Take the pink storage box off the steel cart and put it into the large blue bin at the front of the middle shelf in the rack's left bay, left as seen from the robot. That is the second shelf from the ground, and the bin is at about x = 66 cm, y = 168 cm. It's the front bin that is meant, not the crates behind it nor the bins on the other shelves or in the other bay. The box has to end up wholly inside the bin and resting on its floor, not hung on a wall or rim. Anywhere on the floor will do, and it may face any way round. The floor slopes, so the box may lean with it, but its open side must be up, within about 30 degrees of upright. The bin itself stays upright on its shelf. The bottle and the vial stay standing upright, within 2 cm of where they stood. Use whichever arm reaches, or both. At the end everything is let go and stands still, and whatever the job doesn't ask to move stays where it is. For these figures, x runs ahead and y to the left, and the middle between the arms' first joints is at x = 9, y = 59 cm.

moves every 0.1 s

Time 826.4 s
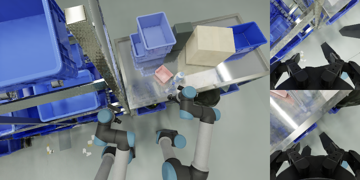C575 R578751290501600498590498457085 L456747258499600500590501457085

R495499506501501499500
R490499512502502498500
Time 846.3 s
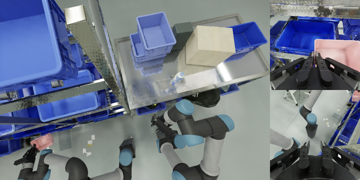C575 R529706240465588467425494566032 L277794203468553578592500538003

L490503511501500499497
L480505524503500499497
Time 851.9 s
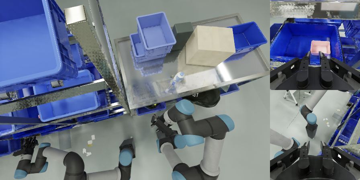C575 R529706240465588467425494566032 L267798218472551581594499533024

L500497498
L500497498
L500497498
L500497499
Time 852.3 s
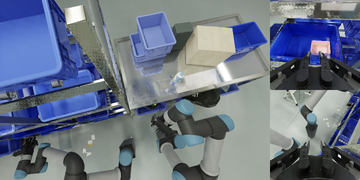C575 R529706240465588467425494566032 L267798218471551581594499533024

L500498500
hold
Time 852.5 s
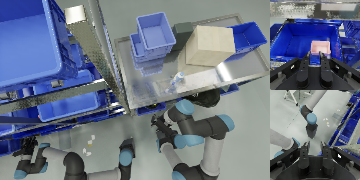C575 R529706240465588467425494566032 L267798218471551581594499533024

hold
hold
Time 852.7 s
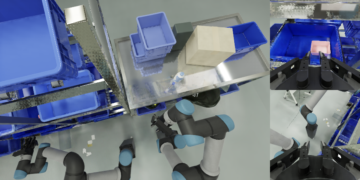C575 R529706240465588467425494566032 L267798218471551581594499533024

hold
hold
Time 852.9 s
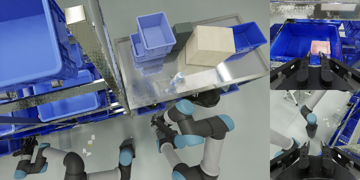C575 R529706240465588467425494566032 L267798218471551581594499533024

hold
hold
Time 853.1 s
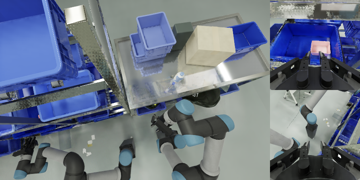C575 R529706240465588467425494566032 L267798218471551581594499533024

hold
hold
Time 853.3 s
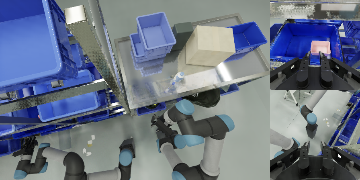C575 R529706240465588467425494566032 L267798218471551581594499533024

done
